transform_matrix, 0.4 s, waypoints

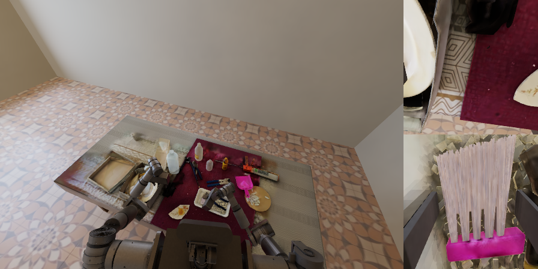R 421 -10 30, 15 31 -94, 91 -42 1, 47. L 451 329 171, 0 0 -100, -8 -100 0, 80. Camera -78 13 1263, 70 4 -71, 9 -100 3
right matrix: 0.387 0.909 0.151 0.421 0.856 -0.416 0.308 -0.010 0.343 0.010 -0.939 0.030; gripper: 0.047
left matrix: 0.997 -0.078 -0.004 0.451 -0.078 -0.997 0.000 0.329 -0.004 0.001 -1.000 0.171; gripper: 0.080

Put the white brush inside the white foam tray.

right matrix: 0.387 0.910 0.151 0.421 0.856 -0.416 0.308 -0.012 0.343 0.010 -0.939 0.037; gripper: 0.050
left matrix: 0.996 -0.086 -0.002 0.451 -0.086 -0.996 -0.004 0.327 -0.002 0.004 -1.000 0.171
